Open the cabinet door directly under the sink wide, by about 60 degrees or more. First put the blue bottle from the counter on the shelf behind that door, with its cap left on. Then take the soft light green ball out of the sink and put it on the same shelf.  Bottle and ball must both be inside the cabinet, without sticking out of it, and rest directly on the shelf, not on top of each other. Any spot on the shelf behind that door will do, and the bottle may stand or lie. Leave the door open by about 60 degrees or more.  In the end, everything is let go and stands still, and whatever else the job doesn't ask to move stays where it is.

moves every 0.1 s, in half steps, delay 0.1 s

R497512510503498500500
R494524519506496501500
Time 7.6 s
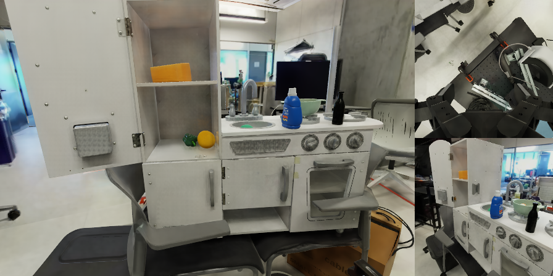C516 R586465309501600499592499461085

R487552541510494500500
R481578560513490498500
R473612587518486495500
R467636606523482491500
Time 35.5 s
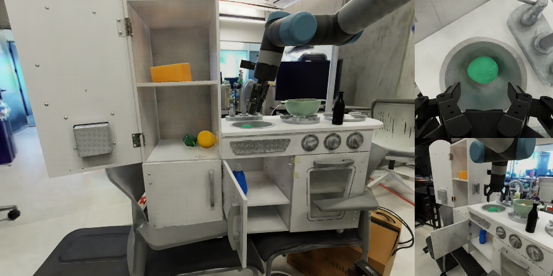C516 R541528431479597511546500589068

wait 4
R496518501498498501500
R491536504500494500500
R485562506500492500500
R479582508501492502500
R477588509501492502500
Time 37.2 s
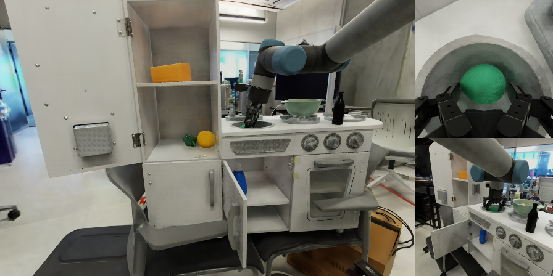C516 R536546433478597511541499591068

R499508498498500501460
R500504497498500501460
R500500497
R502498499500500500460
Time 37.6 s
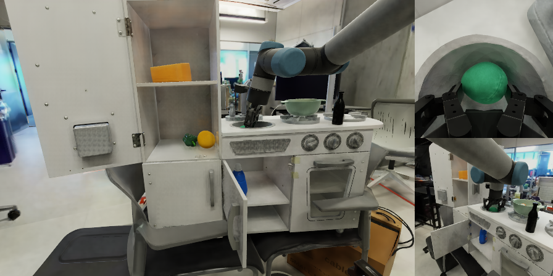C516 R536547433478597510541500591054

R502498499500500500460
R505482497500502500460
R508468494500502500460
R513438491500506500490
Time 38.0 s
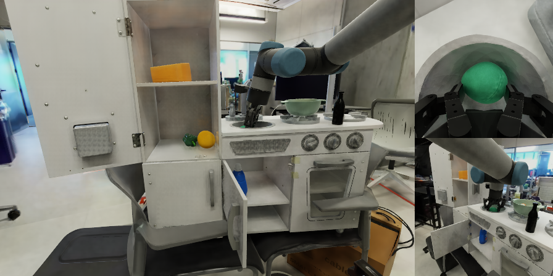C516 R536547433478597510541500591054

R515410487501508502490
R515388482503516505490
R512376479504524509490
R507386478505528511490
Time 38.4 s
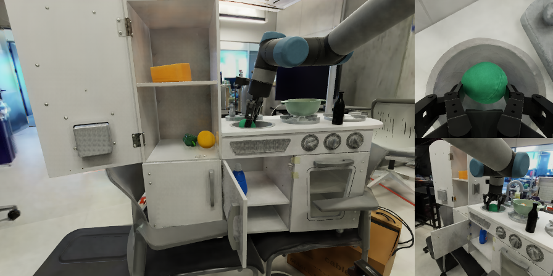C516 R537539432477597511544500590054

R503400480505528511490
R502428486506522508490
R503450490505516507490
R504468495502510503490
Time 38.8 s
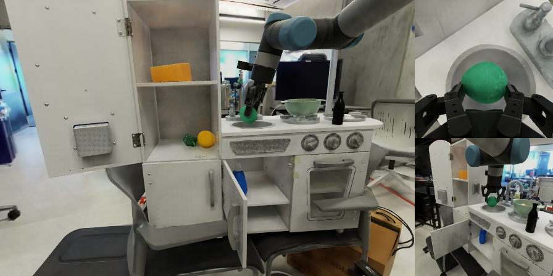C516 R537528429475596515553501585054

R505478497501506502490
R504484499
R504488499
R504490499
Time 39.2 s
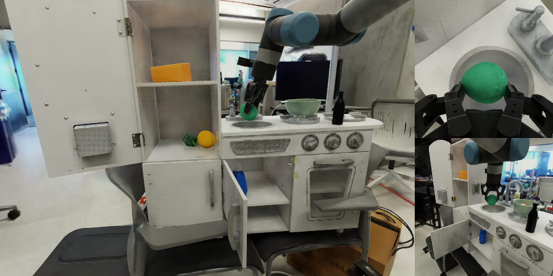C516 R537526429474595516556501583054

R504492499
R503496500
hold
hold
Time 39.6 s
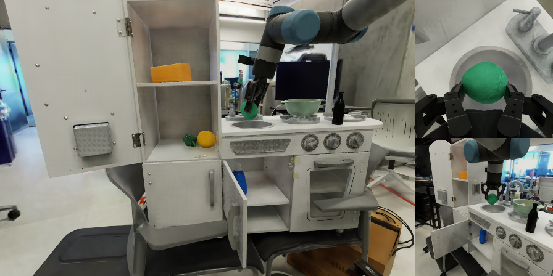C516 R537524429474595517556501583054

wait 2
R501500492503502500490
R503500483504506502490
R506496459506512505490
R510492437507518510490
R512490413510526515490
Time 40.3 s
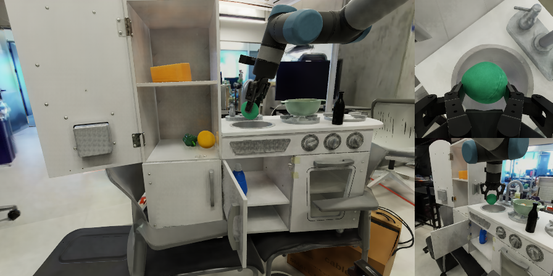C516 R538524427474595518558500581054

R515488396513532515490
R518492382515536518490
R520496376517540517490
R522504372520542518490
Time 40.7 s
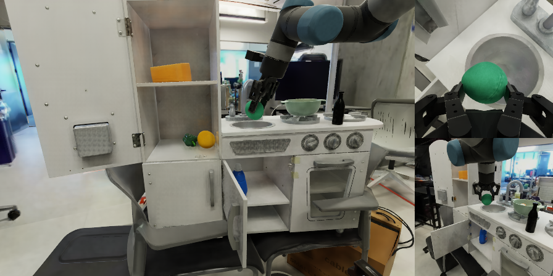C516 R539523415471592526567500574054

R522512372520544518490
R523526376521544517490
R525538382521546517490
R525556390523548516490
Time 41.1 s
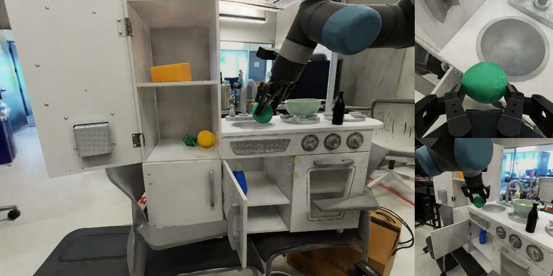C516 R543525399471587541581500559054

R524572398522550514490
R523596411524554513490
R524616422526556513490
R522640445530560511490
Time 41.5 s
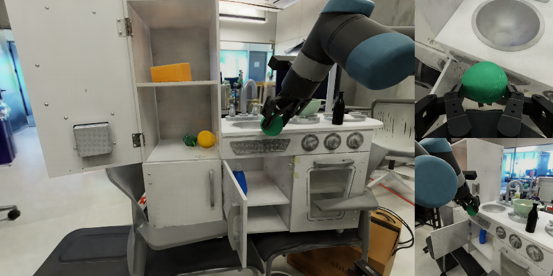C516 R545533389475581553590500543054

R522660465531560510490
R520664493533558509490
R518664515535554507490
R514650534535546505490
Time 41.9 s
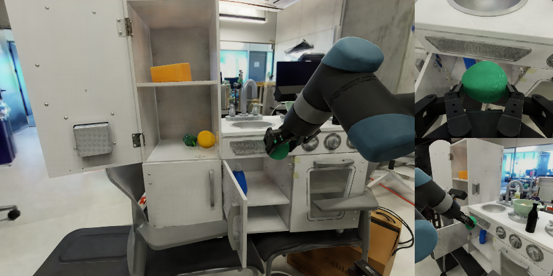C516 R549552385489572569599499516054

R512638548534540503490
R508622563534532503490
R505610573533528501490
R501602582530524501490
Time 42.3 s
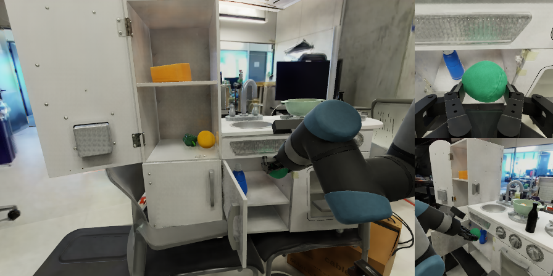C516 R550568392500561579600500500054

R500598590530520501490
R499596596529518499490
R497596600528514498490
R495592597525512497490
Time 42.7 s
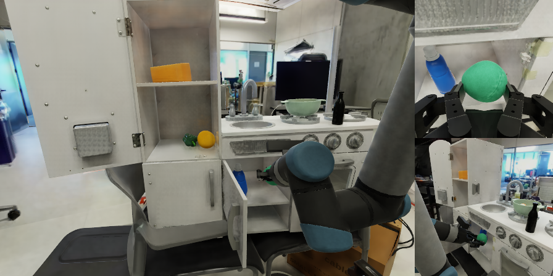C516 R551578402507552585600500492054

R494588592523510498490
R493580581520508498490
R494572568516506498490
R494562553513504498490
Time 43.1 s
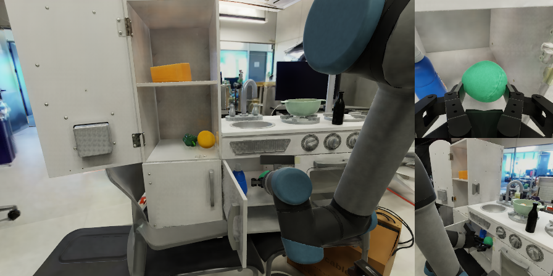C516 R550587414511543590599500487054

R494554541509502499490
R495548528506502498490
R495544521
R496534512
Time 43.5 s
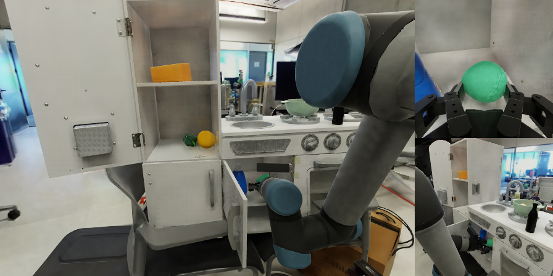C516 R550594420513539591599500486054

R497524507
R497518502
R496512498
R498510497
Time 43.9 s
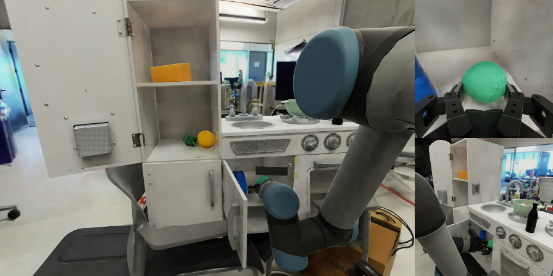C516 R550596421514538592599500485054

R498510497
R498508497
R498506497
R498504497
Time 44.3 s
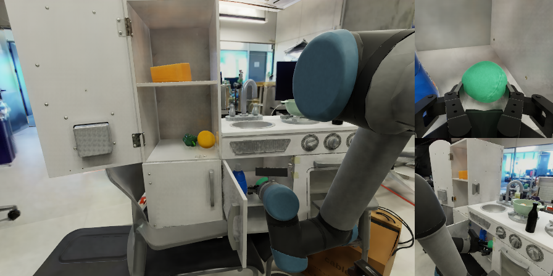C516 R550597421514538591599500485054

R499500498
hold
hold
hold
R500500500500500500517
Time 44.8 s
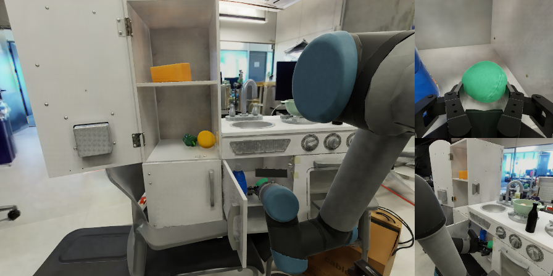C516 R550597421513538591599500486054

R500502500500500500517
R500502500500500500517
R500502500500500500517
R498498484500500500517
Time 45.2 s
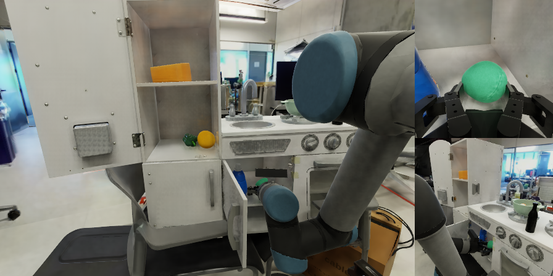C516 R550597421513538591599500486061

R500494468
R500484448498498501500
R503472432496496501500
R505456421494494502500
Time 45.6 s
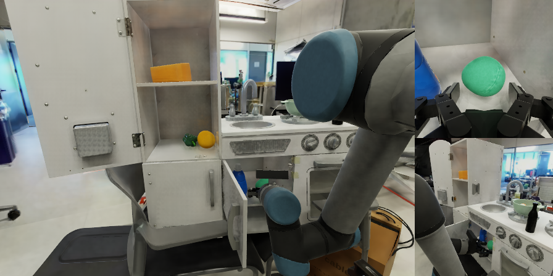C516 R550598417513539591599500486071

R507444412491490501500
R502428408487486502500
R496416407484480502500
R484404418480474502500
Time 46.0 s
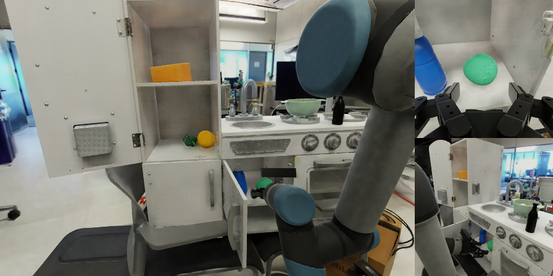C516 R550591406509543590600499491071

R471394430477468502500
R465406451477470502500
R464420469478472501500
R473444482486480500500
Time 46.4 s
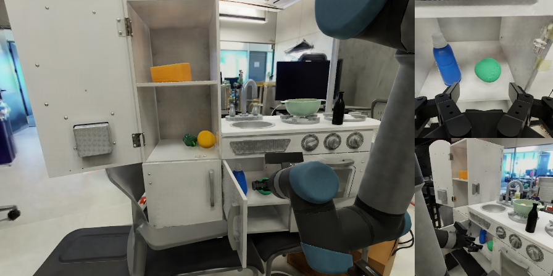C516 R547581398499550586600500501071

R484464492491488501500
R493478497496494501500
R499486498
R501490502
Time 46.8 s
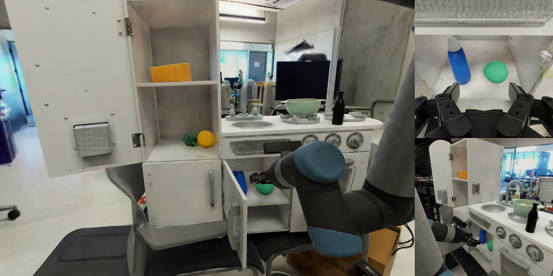C516 R544576397493554584600500508071

R503492500
R503494500
R503496500
hold
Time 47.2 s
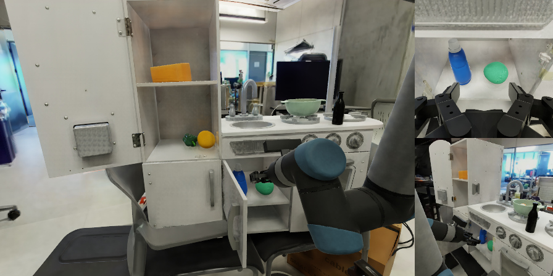C516 R544575397493555583600500508071

hold
hold
hold
hold
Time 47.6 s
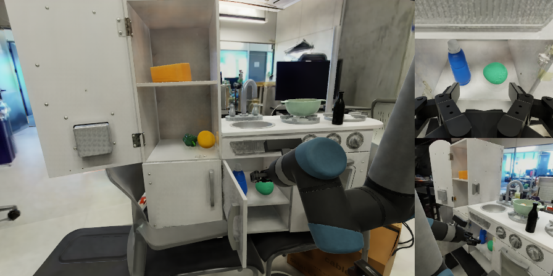C516 R545575397493555583600500508071

hold
hold
hold
hold
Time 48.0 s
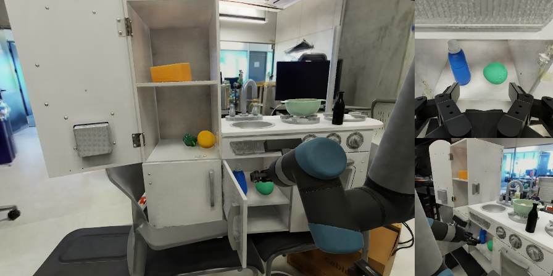C516 R545575397493555584600500508071

hold
hold
hold
hold
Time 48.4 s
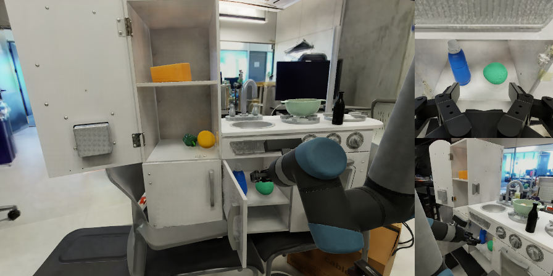C516 R545575397493554584600500508071

done
